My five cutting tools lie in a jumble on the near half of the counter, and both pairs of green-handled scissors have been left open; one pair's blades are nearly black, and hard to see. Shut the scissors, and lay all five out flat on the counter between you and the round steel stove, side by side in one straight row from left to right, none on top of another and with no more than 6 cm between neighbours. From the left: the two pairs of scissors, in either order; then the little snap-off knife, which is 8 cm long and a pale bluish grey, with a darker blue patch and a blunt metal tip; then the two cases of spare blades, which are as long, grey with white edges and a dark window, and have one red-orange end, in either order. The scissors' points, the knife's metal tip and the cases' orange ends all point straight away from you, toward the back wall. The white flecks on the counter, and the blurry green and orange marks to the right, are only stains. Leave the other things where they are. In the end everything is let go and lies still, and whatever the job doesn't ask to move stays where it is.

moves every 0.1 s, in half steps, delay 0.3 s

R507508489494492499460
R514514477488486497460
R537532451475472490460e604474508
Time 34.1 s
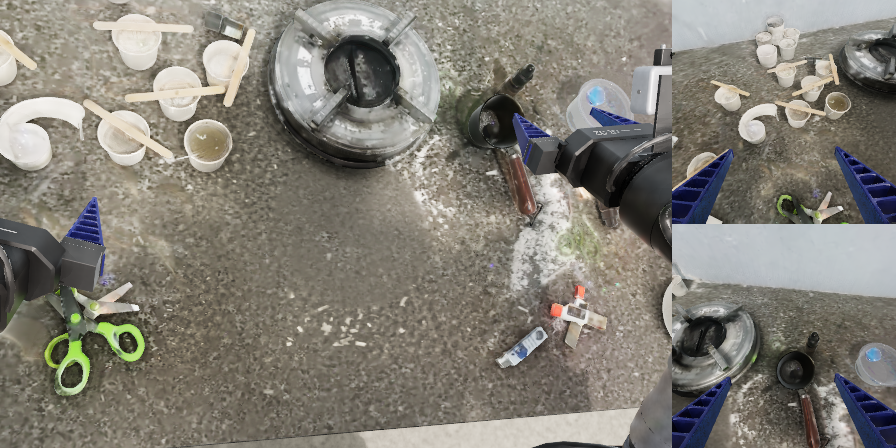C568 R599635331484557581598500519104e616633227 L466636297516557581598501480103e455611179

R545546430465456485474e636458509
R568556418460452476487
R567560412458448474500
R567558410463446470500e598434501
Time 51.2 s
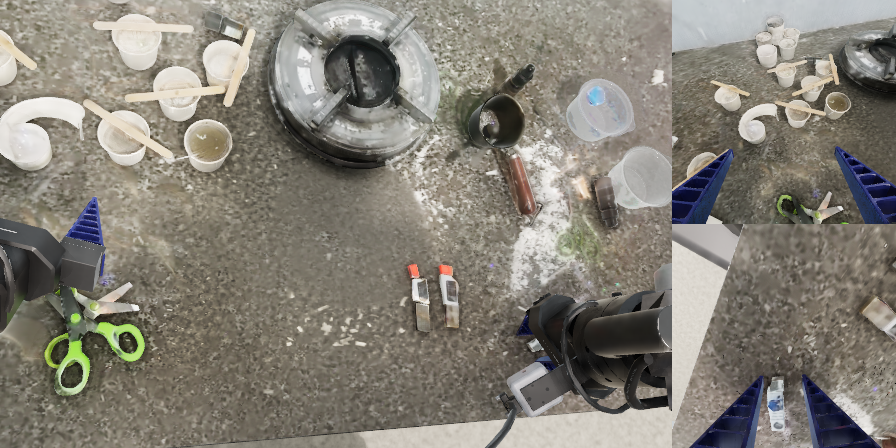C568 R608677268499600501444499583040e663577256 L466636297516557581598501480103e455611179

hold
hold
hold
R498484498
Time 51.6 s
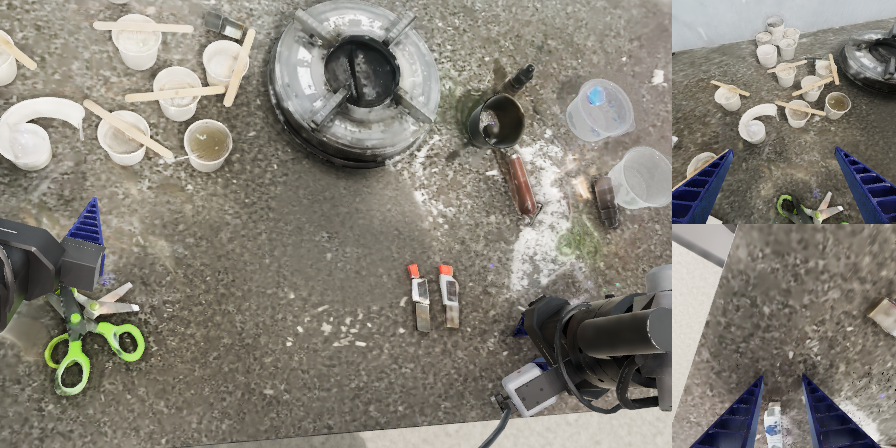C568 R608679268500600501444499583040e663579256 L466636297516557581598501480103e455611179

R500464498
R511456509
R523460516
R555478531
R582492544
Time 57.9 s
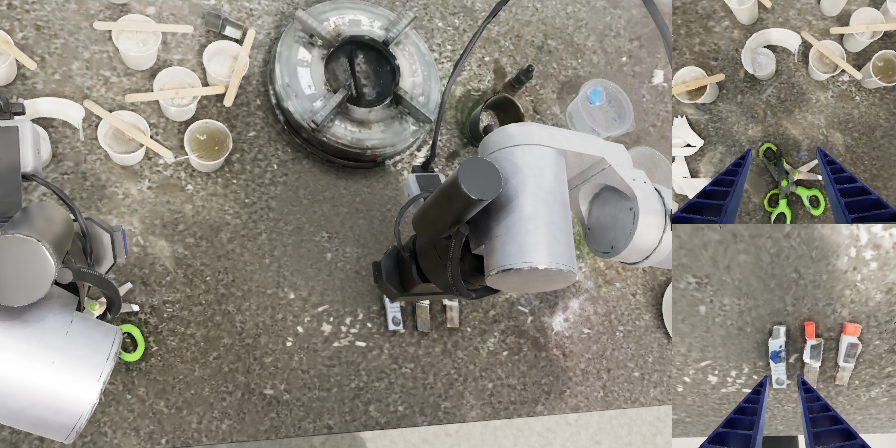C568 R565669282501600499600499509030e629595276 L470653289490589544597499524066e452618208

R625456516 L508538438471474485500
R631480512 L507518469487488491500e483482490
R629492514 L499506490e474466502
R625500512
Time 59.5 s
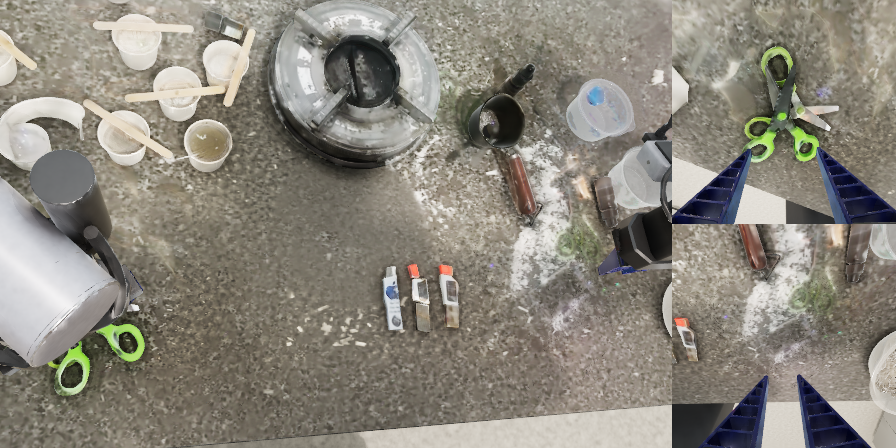C568 R623652290501600500600499509030e668565251 L475668269500600500581500559066e438601218

hold
L498514502503500506488
L496528502505502513488
L502536498503504510493e497492512
L502538500503504506500e493486511
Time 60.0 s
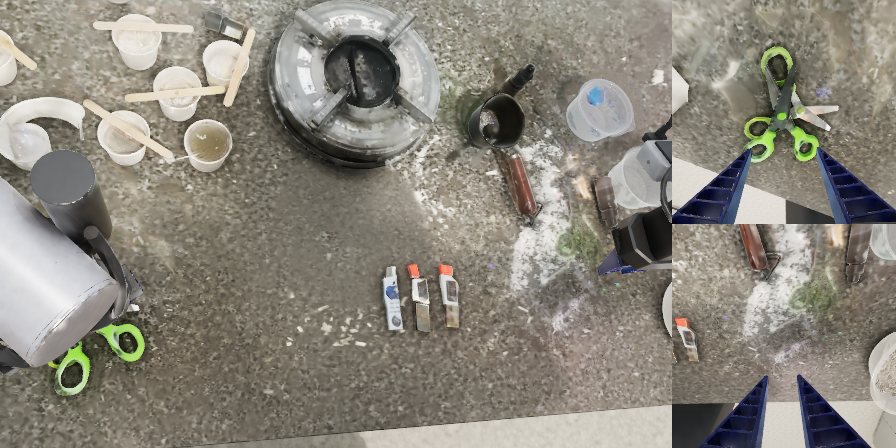C568 R623652290501600500600499509030e668565251 L475669269499600500580501559064e438601219

L494528499
L498518496
L498508500
L500504498e497494506
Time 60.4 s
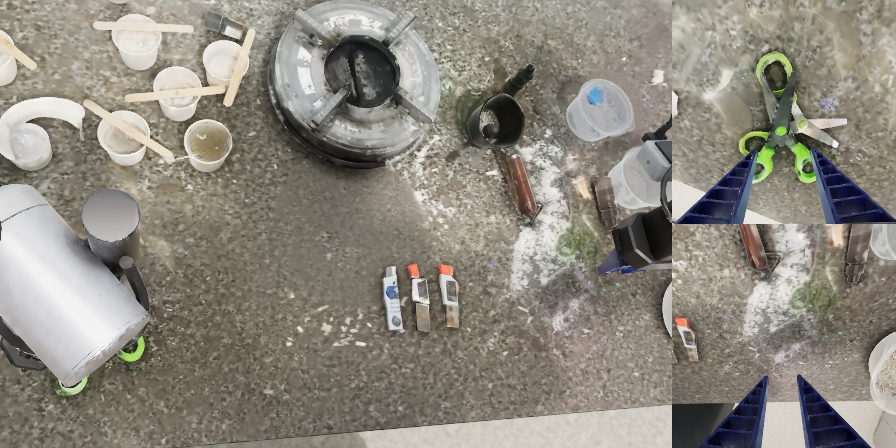C568 R623652290501600500600499509030e668565251 L475676269493600504582504558055e438601220

Le497492506
hold
hold
hold
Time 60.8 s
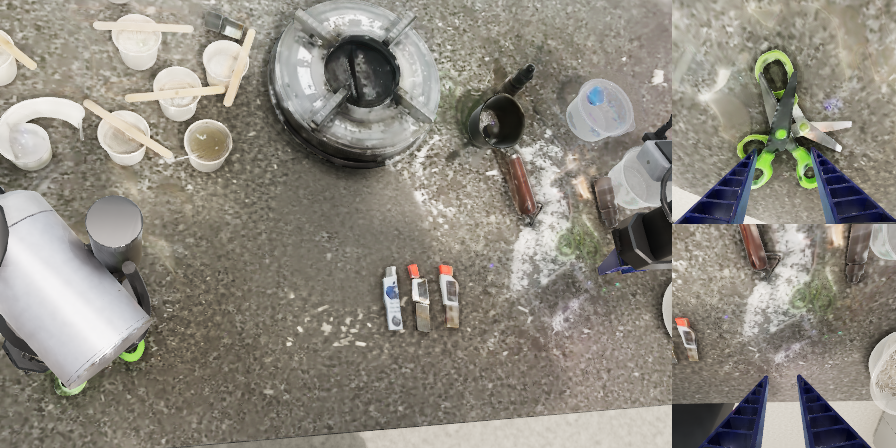C568 R623652290501600500600499509030e668565251 L475677269492600504582504558055e437600220

L498502500498500500460
L498502500498500500460
L500504500500500500469
L502504498500500500487
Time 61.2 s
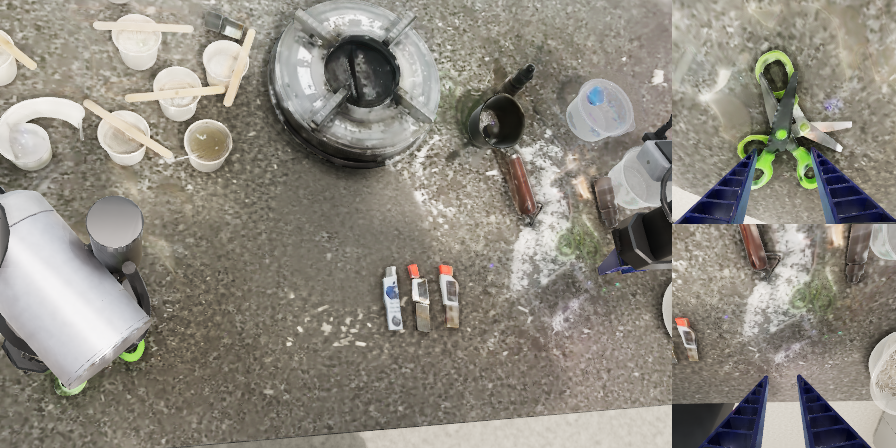C568 R623652290501600500600499509030e668565251 L475677269492600503582505558048e437600220

L502504496500500500489e493484507
L502504496500500500489e491482509
L502504496500500500489
L502504496
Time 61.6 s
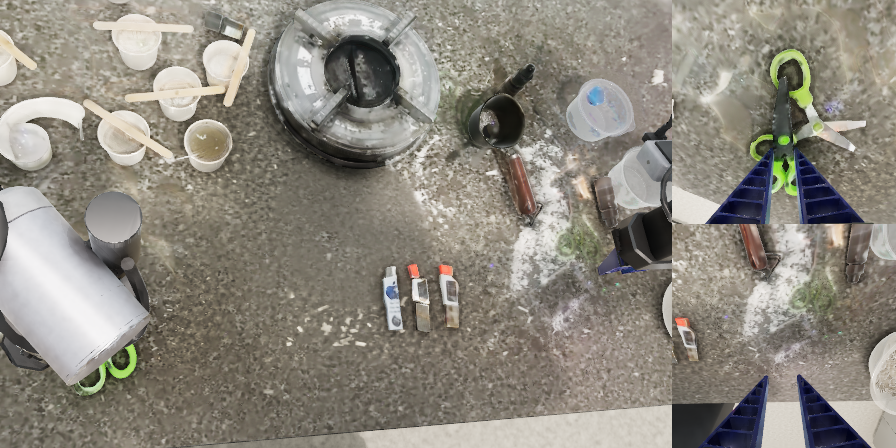C568 R623652290501600500600499509030e668565251 L474677269492600503581505558022e437600221

L502490496
L502476496
L500458500
L500448502e485458515
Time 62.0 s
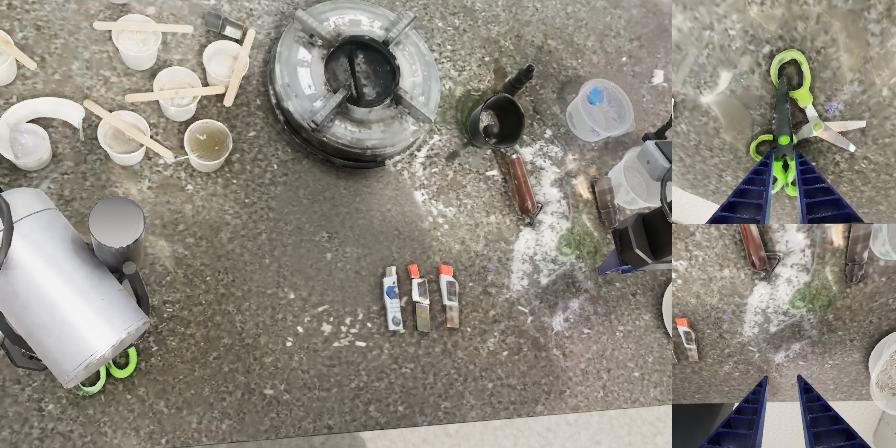C568 R623652290501600500600499509030e668565251 L475677269492600503581505558022e436597222

L500466504e489468513
L502490504
hold
hold
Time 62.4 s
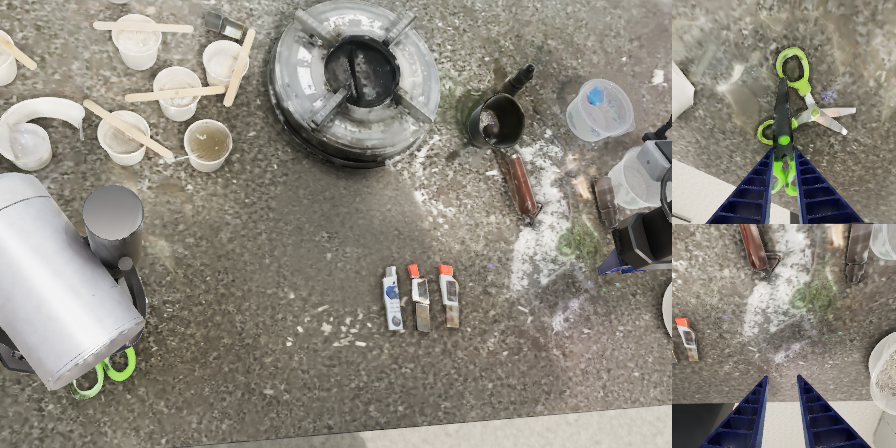C568 R623652290501600500600499509030e668565251 L474669269492600503581505559022e434592223

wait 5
L518502504498506498490
L535504507498512498490
L575510517498524498490
L606514524498534496490
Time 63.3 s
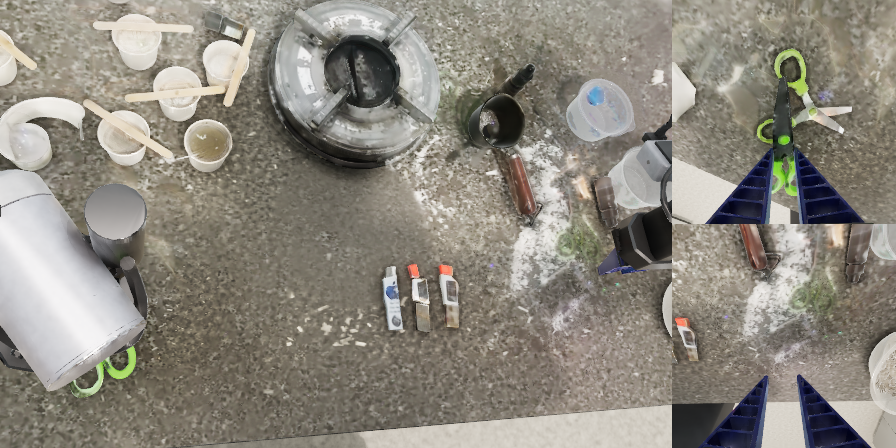C568 R623652290501600500600499509030e668565251 L476669269492600503582505557022e435593225

L628514528499538494490e565538595
L628516528496538496490e575524602
L626516530496540496490
L620516527496538498490
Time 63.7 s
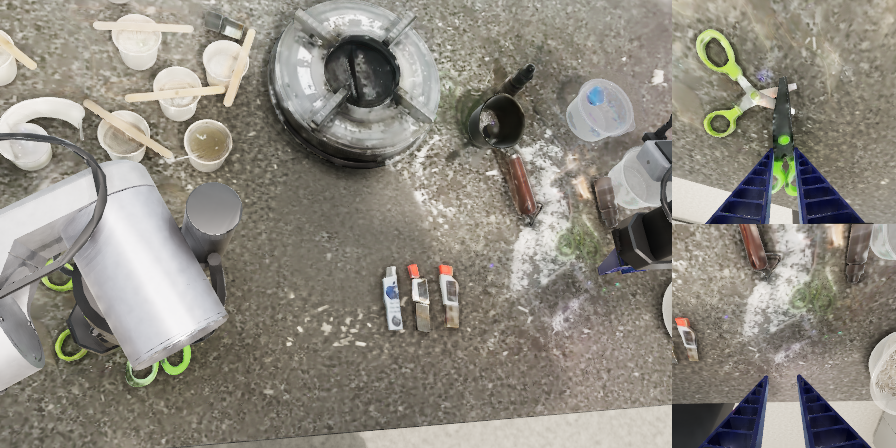C568 R623652290501600500600499509030e668565251 L493671272496600503591503541022e444601236

L588516520498526498490
L559516516498518500490e546488547
L525518508498508500490e519478534
L505516507
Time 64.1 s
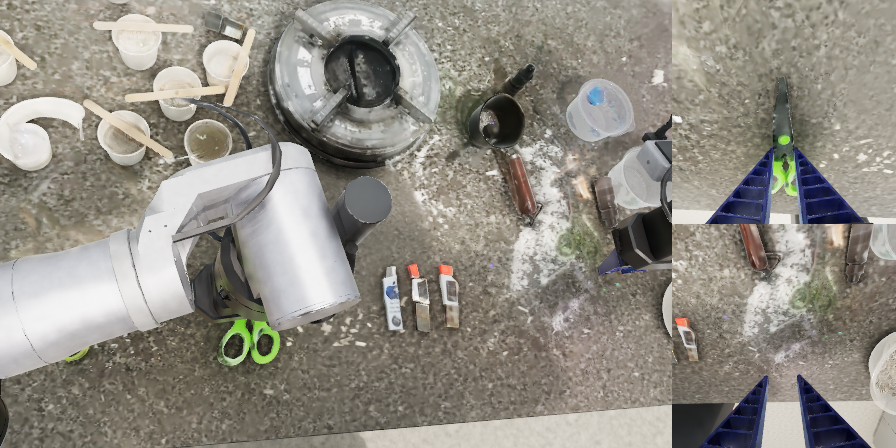C568 R623652290501600500600499509030e668565251 L519674278500600501599500515022e460606253

L494514499
L498508500
L498506500e499486510
L500504500e499486510
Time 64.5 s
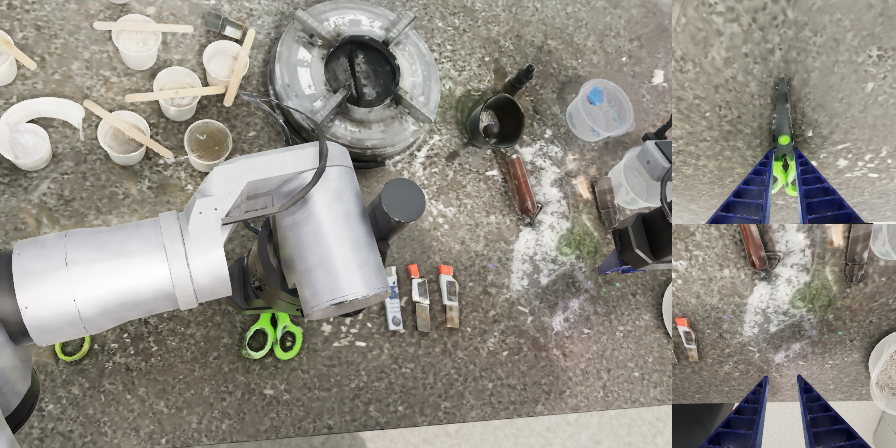C568 R623652290501600500600499509030e668565251 L525677279500600500600500509022e465605259

L496500504
hold
hold
L498500500500500502540
